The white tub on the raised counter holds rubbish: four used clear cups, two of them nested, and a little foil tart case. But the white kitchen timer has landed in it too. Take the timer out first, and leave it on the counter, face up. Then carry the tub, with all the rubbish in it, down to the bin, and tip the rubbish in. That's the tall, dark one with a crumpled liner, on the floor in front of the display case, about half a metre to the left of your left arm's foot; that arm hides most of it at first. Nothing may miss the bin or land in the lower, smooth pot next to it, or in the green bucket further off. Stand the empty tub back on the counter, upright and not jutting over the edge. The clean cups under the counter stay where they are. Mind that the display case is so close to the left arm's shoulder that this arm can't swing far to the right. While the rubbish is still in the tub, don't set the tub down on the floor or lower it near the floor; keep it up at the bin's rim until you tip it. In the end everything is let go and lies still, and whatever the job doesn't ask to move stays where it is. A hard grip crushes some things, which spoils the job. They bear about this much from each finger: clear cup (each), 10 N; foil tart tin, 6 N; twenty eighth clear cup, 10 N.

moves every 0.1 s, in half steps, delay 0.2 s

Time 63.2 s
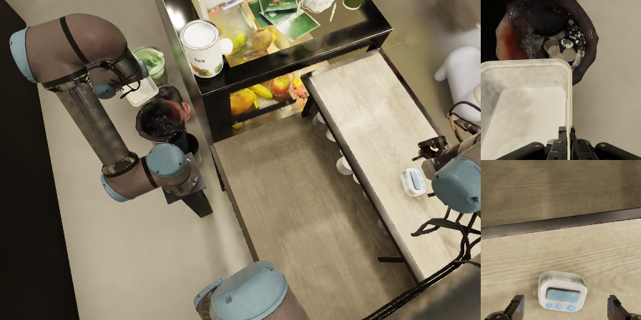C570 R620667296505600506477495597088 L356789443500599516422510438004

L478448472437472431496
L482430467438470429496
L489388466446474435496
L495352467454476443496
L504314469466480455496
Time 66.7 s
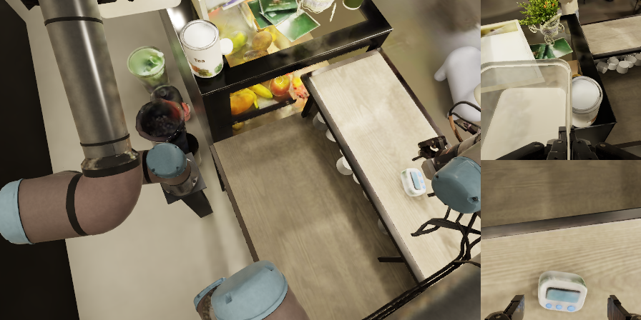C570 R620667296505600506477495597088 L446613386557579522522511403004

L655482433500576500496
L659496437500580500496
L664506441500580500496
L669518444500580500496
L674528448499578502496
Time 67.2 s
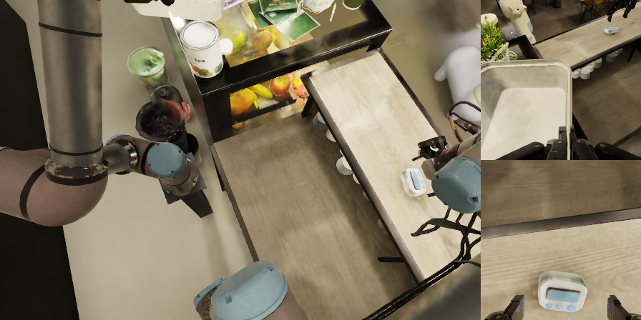C570 R620667296505600506477495597088 L470608375562579500486511402004

L685540449499574502496
L694548447499572502496
L697554446499564502496
L700558445499560502496
L701564443499554502496
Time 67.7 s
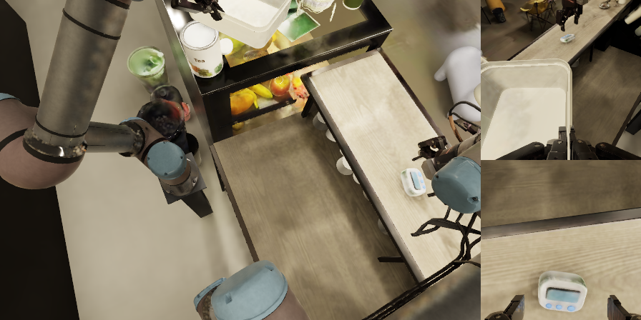C570 R620667296505600506477495597088 L496612368557579477449511415004

L703568442500550500496
L706576441500544500496
L708580438500542500496
L710590437500538500496
L711596435499534502496
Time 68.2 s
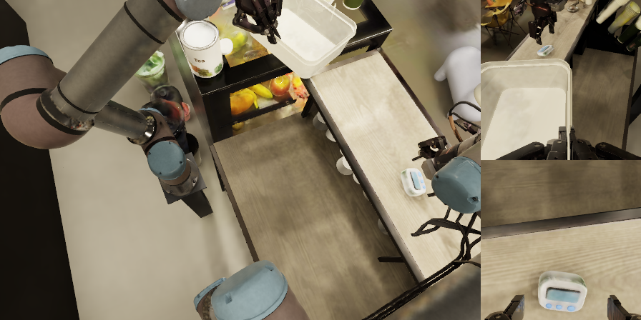C570 R620667296505600506477495597088 L526621360548579462428511432004

L709608434499532502496
L705616434501528503496
L690626438501524503496
L675634442502522501496
L649640450500518500496
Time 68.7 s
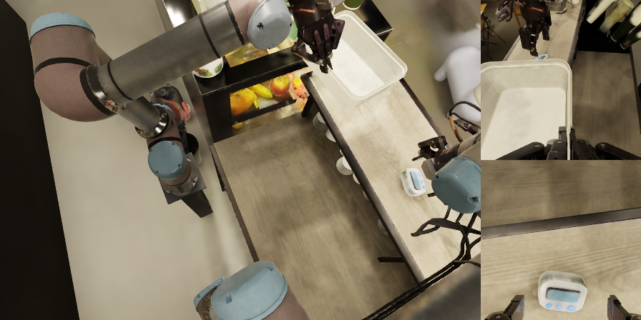C570 R620667296505600506477495597088 L557634351541579454417511446004

L626642457500514500496
L595640467499510502496
L569636475499508502496
L543618483
L525600489
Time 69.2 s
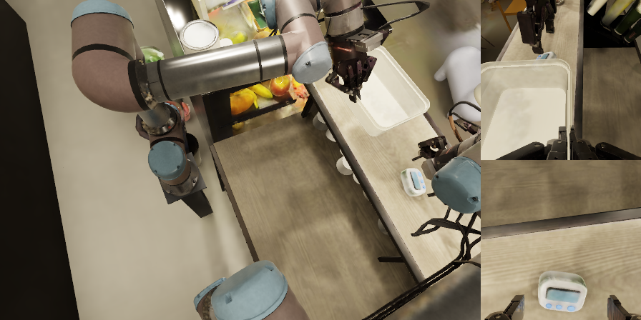C570 R620667296505600506477495597088 L579654344536579451412511453004

L514584493
L506574496
L503564497
L501556498
L501542498
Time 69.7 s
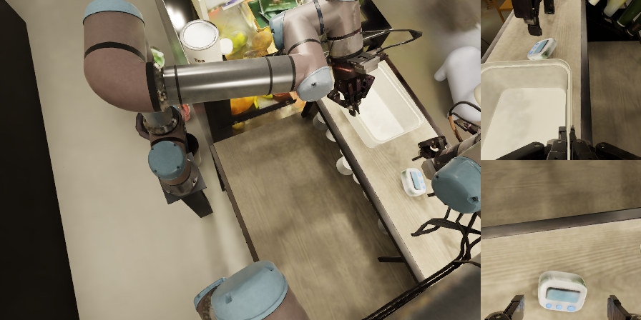C570 R620667296505600506477495597088 L583668342535579450412511455004

L501530498
L501518498
L501512498
L499508497
L499508497
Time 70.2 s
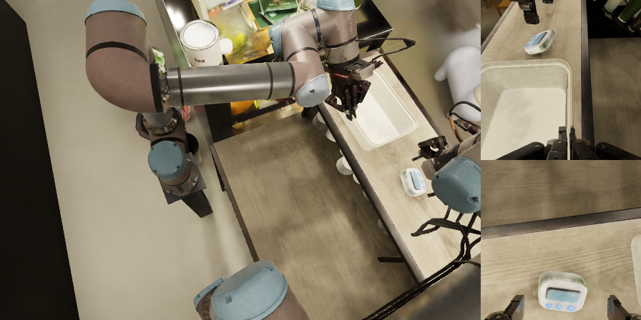C570 R620667296505600506477495597088 L583673342535579450411511455004

L499506497
hold
hold
hold
hold
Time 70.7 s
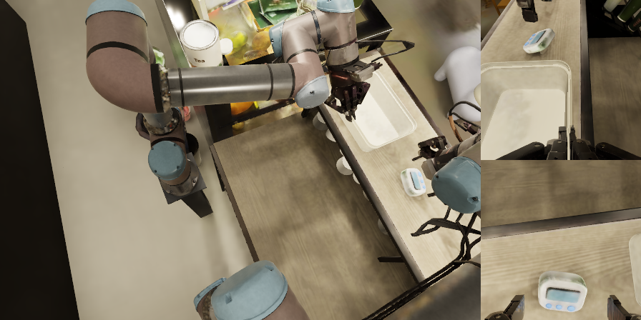C570 R620667296505600506477495597088 L583674342535579450411511455004

L499498502500498500524
L499498502500498500524
L499498502500498500524
L499498502500500500524
L502488501501500498510
L502480501
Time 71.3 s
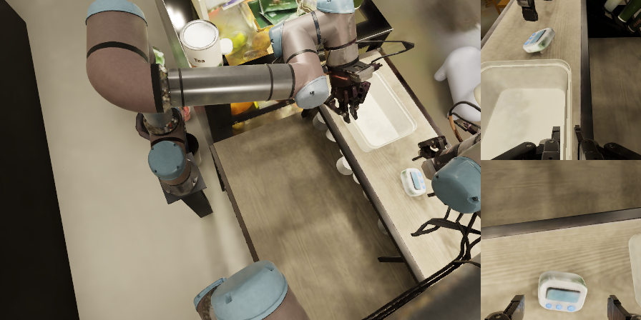C570 R620667296505600506477495597088 L583675342535579450412510454023

L502456501
L502432501
L500416500
L500404500
L500416500
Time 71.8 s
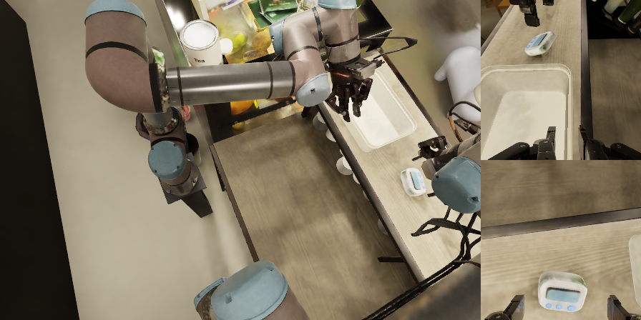C570 R620667296505600506477495597088 L583671342535579450412510454028

L500428500
L500450500
L500468500
L500480500
L500488500
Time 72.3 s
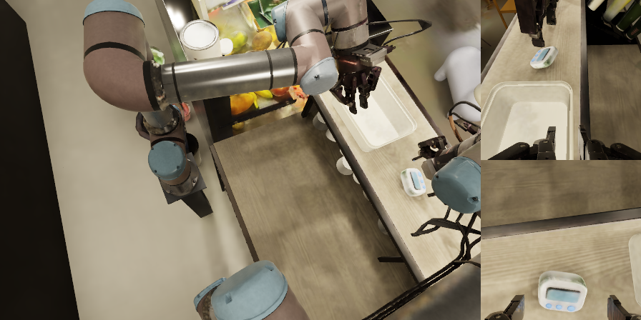C570 R620667296505600506477495597088 L583660342535579450412510454028

L500494500
hold
hold
hold
hold
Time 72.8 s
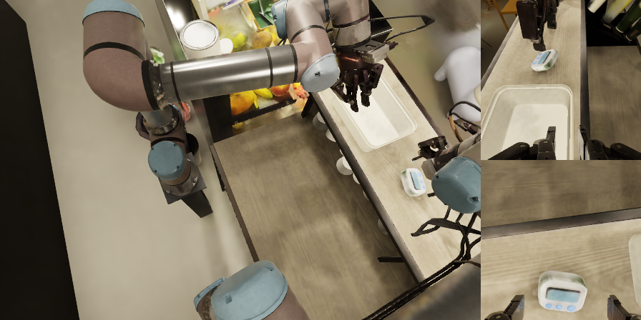C570 R620667296505600506477495597088 L583658342535579450412511455028

hold
hold
hold
hold
hold
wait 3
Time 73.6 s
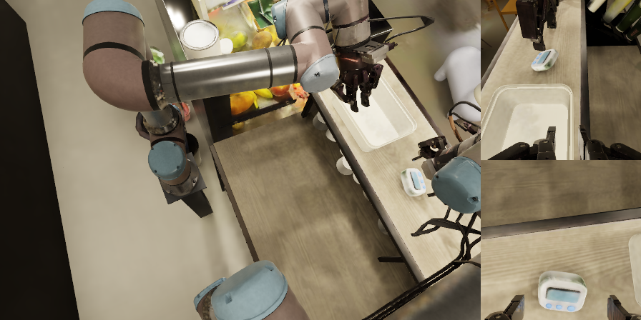C570 R620667296505600506477495597088 L583658342535579450412511455028

hold
hold
hold
hold
hold
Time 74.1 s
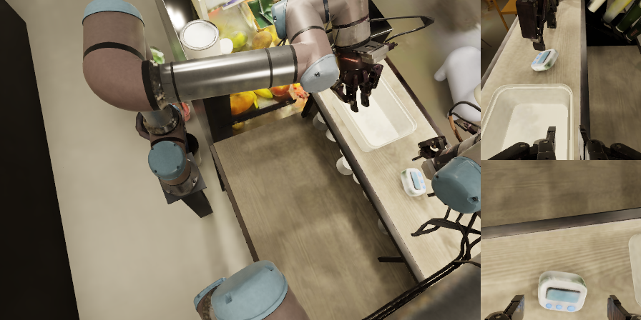C570 R620667296505600506477495597088 L583658342535579450412511455028

done
